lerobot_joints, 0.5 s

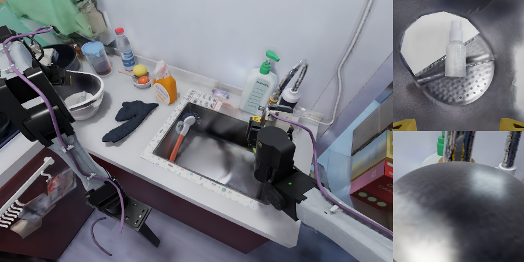R joints 53 83 51 17 43 10, 338 -46 251, 97 16 -18, 16 -99 1, 55. L joints 63 106 101 -58 16 27, 244 685 199, 44 25 -86, 52 -85 2, 45. Camera -82 -16 717, 53 25 -81, 42 -91 0
{"right_j1.pos": 53.3, "right_j2.pos": 82.6, "right_j3.pos": 51.0, "right_j4.pos": 16.8, "right_j5.pos": 43.2, "right_j6.pos": 9.8, "right_grip.pos": 59, "left_j1.pos": 62.6, "left_j2.pos": 105.7, "left_j3.pos": 100.6, "left_j4.pos": -58.2, "left_j5.pos": 16.2, "left_j6.pos": 27.1, "left_grip.pos": 49}

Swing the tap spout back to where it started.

{"right_j1.pos": 54.3, "right_j2.pos": 84.2, "right_j3.pos": 52.7, "right_j4.pos": 15.7, "right_j5.pos": 45.6, "right_j6.pos": 10.4, "right_grip.pos": 59, "left_j1.pos": 63.9, "left_j2.pos": 101.1, "left_j3.pos": 100.7, "left_j4.pos": -60.3, "left_j5.pos": 18.7, "left_j6.pos": 28.7, "left_grip.pos": 50}
